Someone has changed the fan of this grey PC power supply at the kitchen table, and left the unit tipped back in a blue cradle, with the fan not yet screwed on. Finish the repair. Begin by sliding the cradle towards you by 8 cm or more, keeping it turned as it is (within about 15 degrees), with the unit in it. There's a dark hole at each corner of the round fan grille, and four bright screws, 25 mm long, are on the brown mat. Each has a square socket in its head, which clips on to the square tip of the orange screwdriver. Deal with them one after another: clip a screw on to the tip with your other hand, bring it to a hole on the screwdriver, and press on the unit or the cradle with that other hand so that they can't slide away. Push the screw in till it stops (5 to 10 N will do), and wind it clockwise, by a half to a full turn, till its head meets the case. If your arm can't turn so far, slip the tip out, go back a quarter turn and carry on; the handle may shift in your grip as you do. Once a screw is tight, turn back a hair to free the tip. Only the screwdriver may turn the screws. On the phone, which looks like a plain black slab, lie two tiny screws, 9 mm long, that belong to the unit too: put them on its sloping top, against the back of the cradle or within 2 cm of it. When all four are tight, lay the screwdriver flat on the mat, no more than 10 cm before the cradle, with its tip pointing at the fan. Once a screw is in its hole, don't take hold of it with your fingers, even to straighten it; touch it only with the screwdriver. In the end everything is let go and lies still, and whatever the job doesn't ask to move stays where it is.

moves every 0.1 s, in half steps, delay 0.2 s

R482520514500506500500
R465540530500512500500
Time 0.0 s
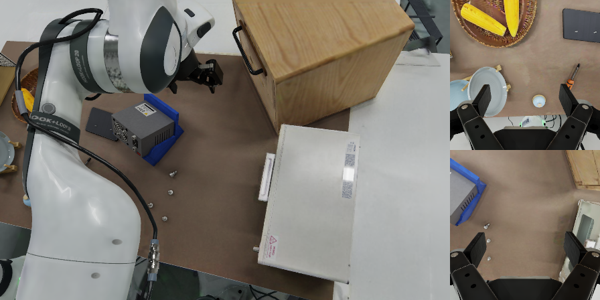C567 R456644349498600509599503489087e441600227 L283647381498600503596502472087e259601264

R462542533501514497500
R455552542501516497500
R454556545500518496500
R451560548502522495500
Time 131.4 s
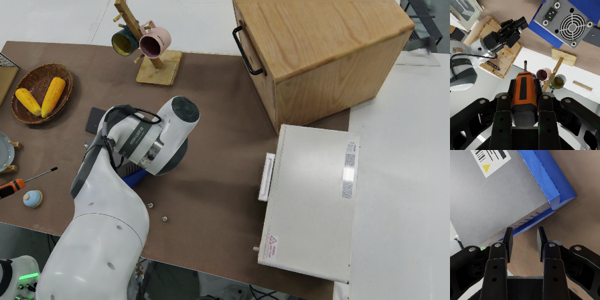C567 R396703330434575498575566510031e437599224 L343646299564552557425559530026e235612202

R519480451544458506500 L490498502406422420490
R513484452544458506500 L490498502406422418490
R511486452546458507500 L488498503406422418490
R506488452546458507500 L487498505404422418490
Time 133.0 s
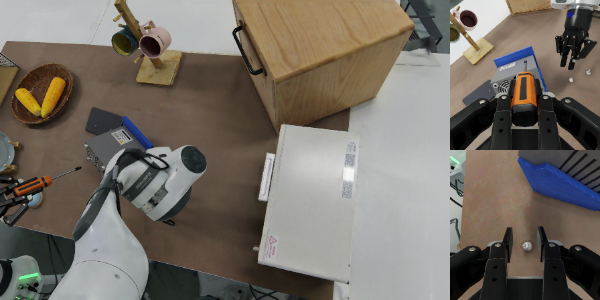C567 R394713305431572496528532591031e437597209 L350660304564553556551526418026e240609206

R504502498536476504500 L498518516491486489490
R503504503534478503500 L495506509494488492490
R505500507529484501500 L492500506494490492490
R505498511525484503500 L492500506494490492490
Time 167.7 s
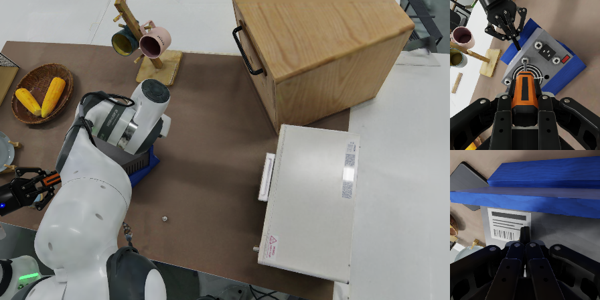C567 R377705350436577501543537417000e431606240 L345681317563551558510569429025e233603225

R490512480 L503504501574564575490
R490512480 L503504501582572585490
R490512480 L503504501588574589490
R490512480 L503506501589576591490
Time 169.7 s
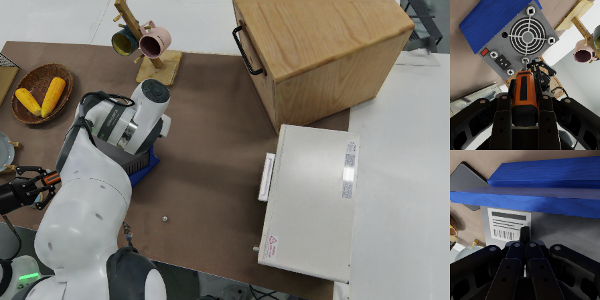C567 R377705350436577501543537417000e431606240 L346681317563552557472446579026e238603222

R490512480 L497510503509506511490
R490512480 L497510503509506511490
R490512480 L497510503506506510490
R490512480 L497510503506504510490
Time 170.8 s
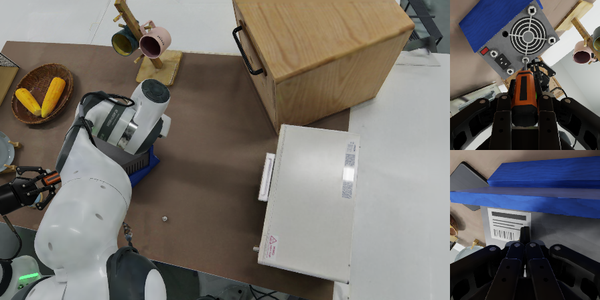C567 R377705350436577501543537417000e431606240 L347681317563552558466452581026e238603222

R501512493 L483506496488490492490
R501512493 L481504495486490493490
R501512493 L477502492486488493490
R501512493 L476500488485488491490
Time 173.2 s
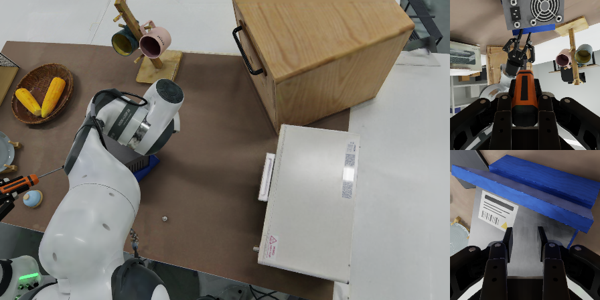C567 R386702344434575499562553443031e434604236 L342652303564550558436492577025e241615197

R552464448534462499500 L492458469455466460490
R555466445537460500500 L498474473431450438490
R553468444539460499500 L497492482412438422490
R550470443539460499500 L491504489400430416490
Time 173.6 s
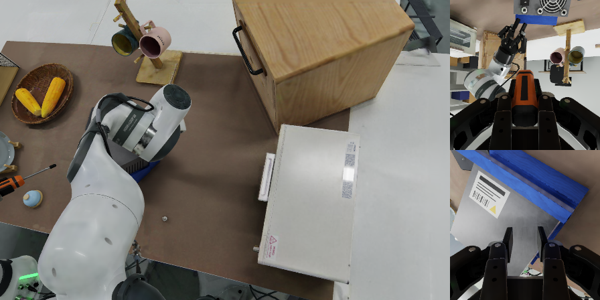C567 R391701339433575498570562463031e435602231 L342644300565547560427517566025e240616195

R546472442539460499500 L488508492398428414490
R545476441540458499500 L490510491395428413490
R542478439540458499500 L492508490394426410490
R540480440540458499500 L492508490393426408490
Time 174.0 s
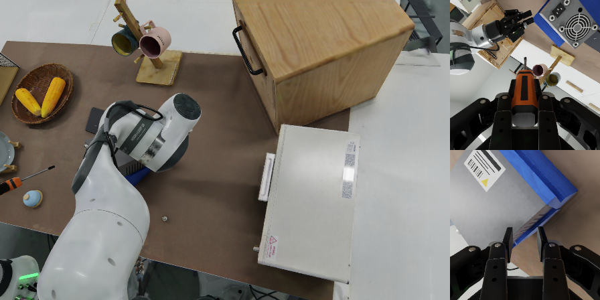C567 R396701332433574498574567491031e437600225 L342643299565547561432571519025e239616195

R538482439541460500500 L492508490393426408490
R536484440541460500500 L492508490393426408490
R533488439541460500500 L492510490393426408490
R530488440541460500500 L492510490393426408490
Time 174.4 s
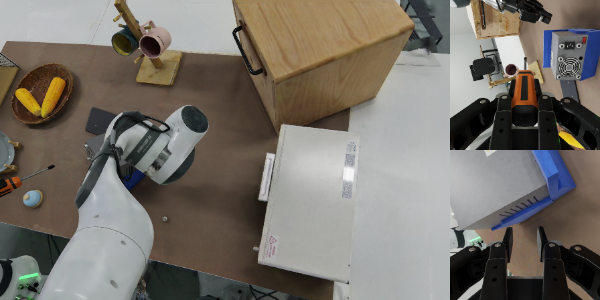C567 R399702324432574498572567520031e438598219 L342643300564547561476588458025e238616196

R525490440541460500500 L492510490393426408490
R523492441541462500500 L490512491393426408490
R523492441541462500500 L499536503415442431490
R524494443544462501500 L508562514437458457490
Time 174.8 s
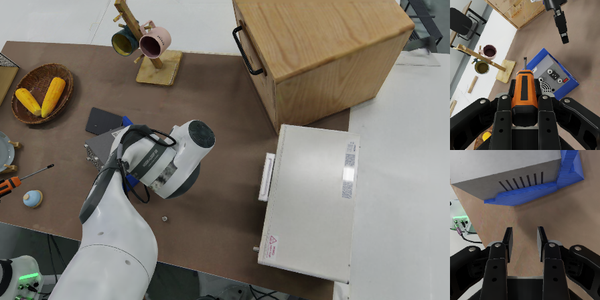C567 R402705315432573497564562546031e439597213 L342643299565547560534552422025e239616196

R523492452541466500500 L518584527453468474490
R522490459537470500500 L528596536457472481490e537468537
R520488466535476501500 L534602540462474486490e541462546
R522492463537472500500 L537600537464476487490
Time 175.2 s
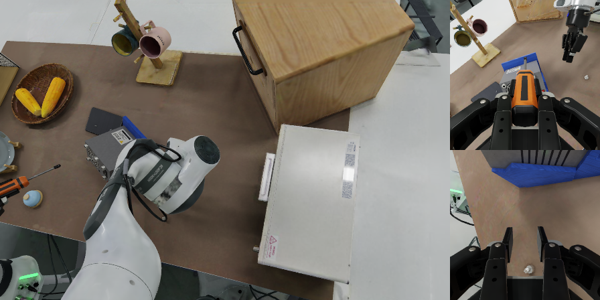C567 R403708306431572496551553568031e440597208 L344650302564550559556523420025e241614198

R522494459541470500500 L538596534464476487490
R523498456546466501500 L524570522474482489490
R523498456546466501500 L510544513482486492490
R521500461548466500500 L500522506490490496490
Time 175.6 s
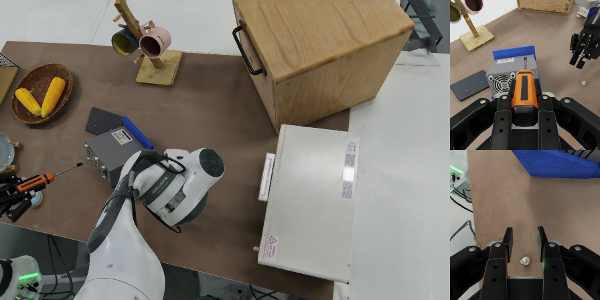C567 R404710299430571496537542583031e441597203 L350663307561555557564508423025e246609204

R519500466548466500500 L494508500494492496490
R516506476545468499500 L493502499496494495490
R514510486540472499500 L495502498496494495490
R512510493534476499500 L493502499497494497490
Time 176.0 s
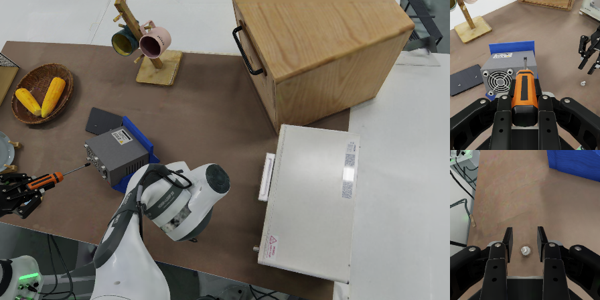C567 R406713293429570496522527594031e441597199 L351665308560557556565505424025e248607207

R509502501528484499500 L491504499
R506500510523488499500 L490504497
R504498516522490500500 L493502494
R504500520522490500500 L496502495
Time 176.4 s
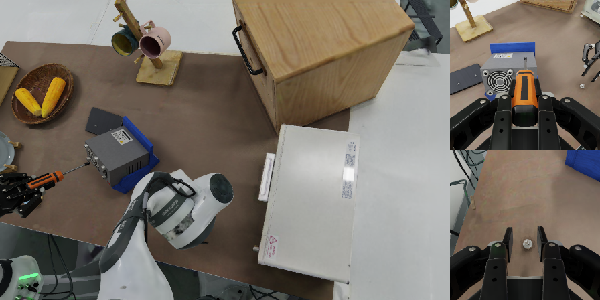C567 R407718289429571496508513599031e442597198 L351665308560556557567503426025e248608206

R506504519522490500500 L498500494
R507506521519490499500
R507506521517492499500
R507500523513496499500
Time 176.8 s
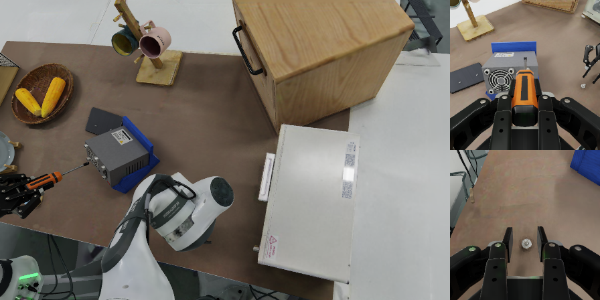C567 R407719289429570497502506600031e442597198 L350665308560556557568503426025e248608205

R507496523510500498500
R505492524508502499500
R505488524508502499500
R505488524506502500500
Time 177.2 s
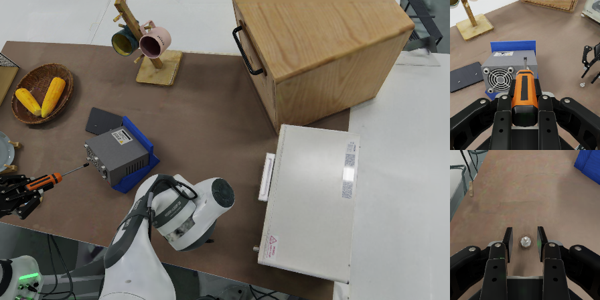C567 R407721289429570497499503600031e442597200 L350666307560557557567503426025e248608205

R507488523506502500500
R504488520
R502488516
R500492511
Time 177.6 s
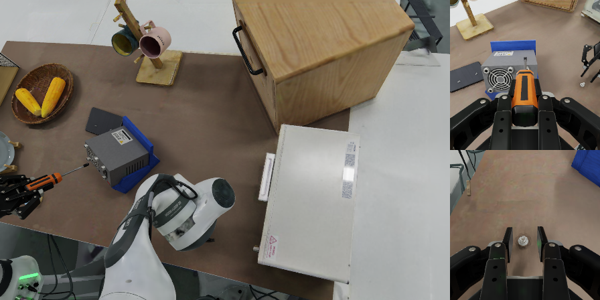C567 R407721290429570499499501600031e442597200 L350666307560557557567503426025e248608205

R500494506
hold
hold
hold
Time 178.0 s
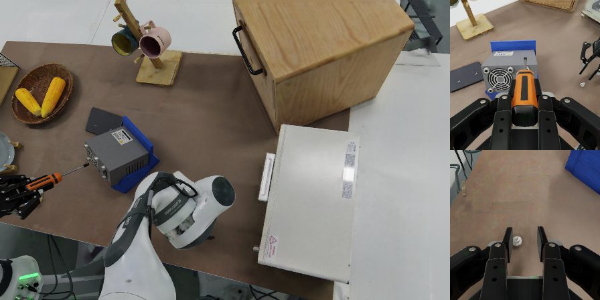C567 R407719292429570500499499600031e442597200 L350666307560557557567503426025e248608205

hold
hold
hold
hold
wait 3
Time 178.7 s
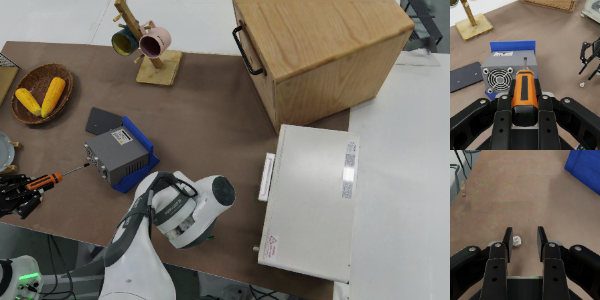C567 R407719292429570500499499600031e442597200 L350666308560557556567503426025e248608205

R494514492
R490528487
R490528487
R491536484
R492536486
R493536488
R494530492
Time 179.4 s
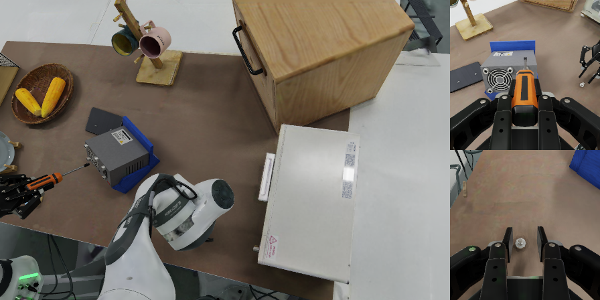C567 R406723290428570499500500600031e442597201 L350666308560557556567503426025e248608205

R498528494
R498528496
R499526498
R499528498
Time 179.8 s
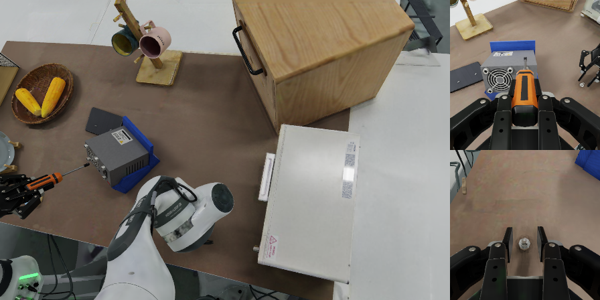C567 R405726289428570499500500600031e442597203 L350666308560557556567503426025e248608205

R502528499
R502526499
R502520499
R500516500
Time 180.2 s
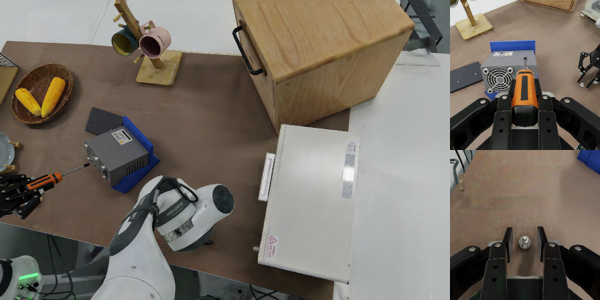C567 R405728288428570499500500600031e442597205 L350666308560557556567503426025e248608205

R500512500
R500510500
R500508500
R501508502
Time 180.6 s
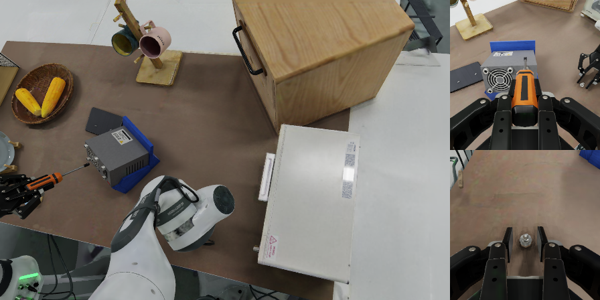C567 R405729288428570499500501600031e442597207 L350666308560557556567503426025e248608205

R500508500
R499506498
R497504499
hold
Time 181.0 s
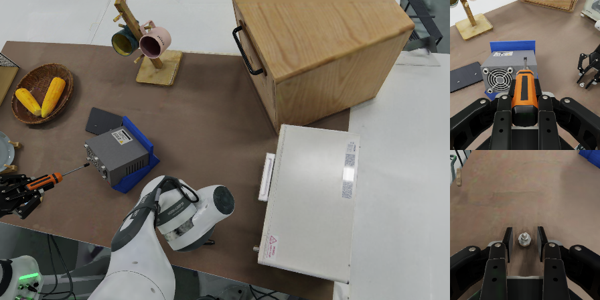C567 R405730289429570500499500600031e441597207 L350666308560557556567503426025e248608205

hold
hold
hold
hold
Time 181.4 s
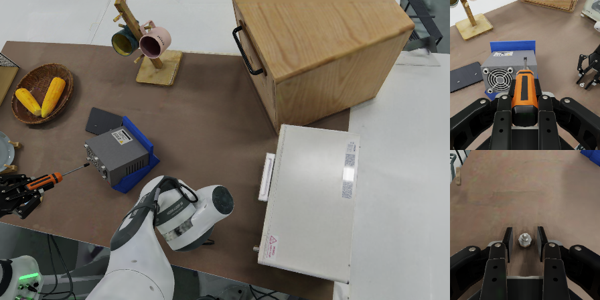C567 R405730288429570500499500600031e441597207 L350666308560557556567503426025e248608205

R502500499500502500469
R502500499500500500469
R502500499500500500470
R500498500500500500486
R500498500500500500486
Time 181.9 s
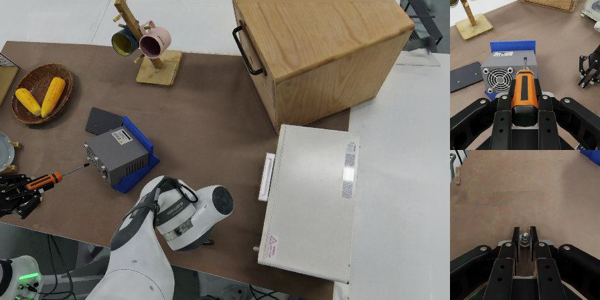C567 R405730288429571500499500600014e441597207 L350666308560557557567503426025e248608205

R500498500500500500486
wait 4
R500472500
R500448500
R496432506493506503490
R491422510484512504490
R490426513473520509490
R490436513463524511490
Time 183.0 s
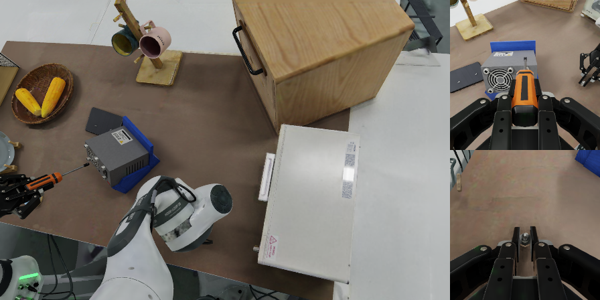C567 R404724290428570501502501600014e442597204 L350665308560557557567503426025e248608205

R489446515458526513490
R490454517453528513490
R489456522451528512490
R489458526449528512490
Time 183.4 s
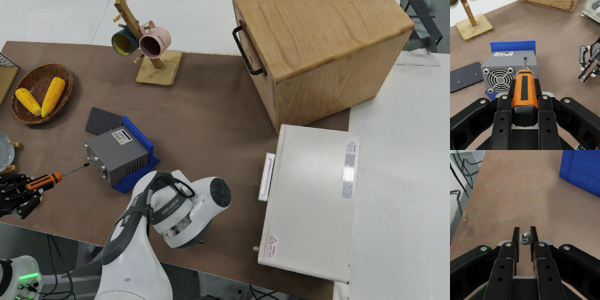C567 R401716292424565500514517597014e442597201 L350665308560557557567503426025e248608205

R486460529447526513490
R485462532448526515490
R486462534446526516490
R487462536446526516490
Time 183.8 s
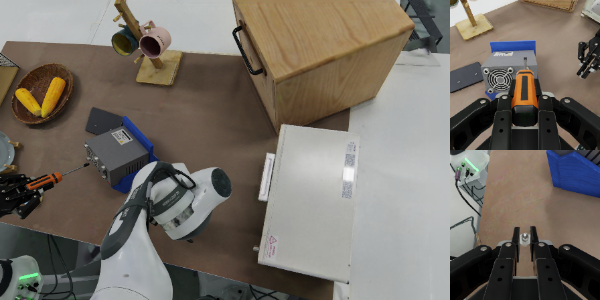C567 R399709295420560497526539588014e442597203 L350665308560557557567503426025e248608205

R487462536445526514490
R487460538445526514490
R487460536445524514490
R487458536443524513490
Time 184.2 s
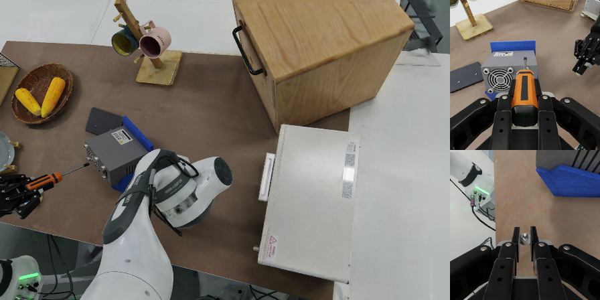C567 R396704299416554494533560573014e441597207 L350665308560557557567503426025e248608205

R487460536443522513490
R487460536443520513490
R487460536443520513490
R489462537442518511490
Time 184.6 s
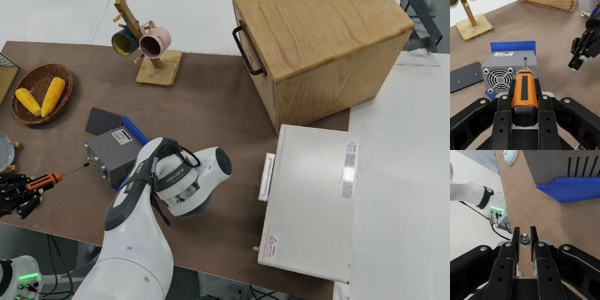C567 R392698303412547491536578552014e441597212 L350665308560557557567503426025e248608205

R488464535440518512490
R488466535440516512490
R487470536440516512490
R487472536439514510490
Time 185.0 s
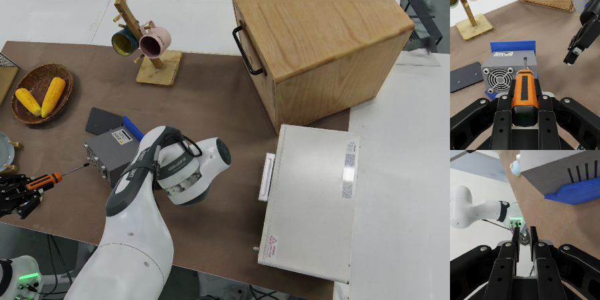C567 R389692307409539489535590526014e441598216 L350665308560557557567503426025e248608205

R485474537439512510490
R485476537439512510490
R480478541438510508490
R476480542438510508490
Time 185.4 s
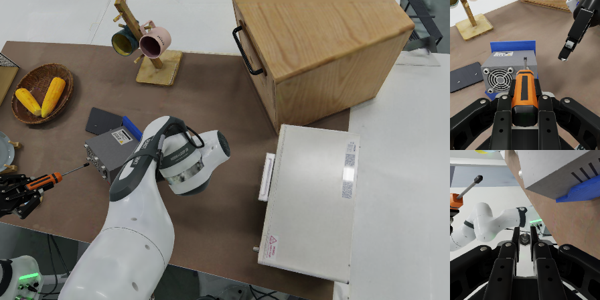C567 R386688311406532487532595499014e440599222 L350665308560557557567503426025e248608205

R471482544438508508490
R468486543438506508490
R465492542436504507490
R465496542436502507490
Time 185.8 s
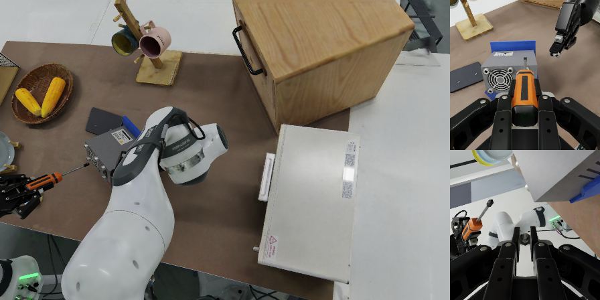C567 R382685316404524485527592472014e439601228 L350666308560557557567503426025e248608205

R464500543436502507490
R464502543436502507490
R465504542438500506490
R467502540441498505490
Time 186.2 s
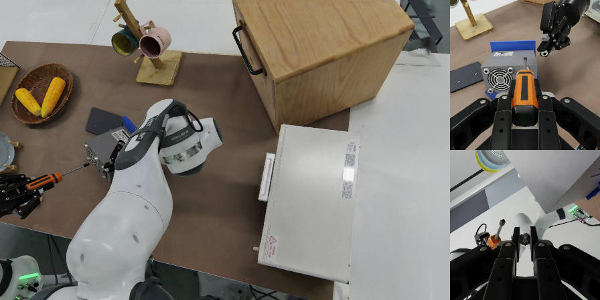C567 R377684321403516483522582447014e438603236 L350666308560557557567503426025e248608205

R476502531452496505490
R477498522462496503490
R480496515468496502490
R480492510473496502490
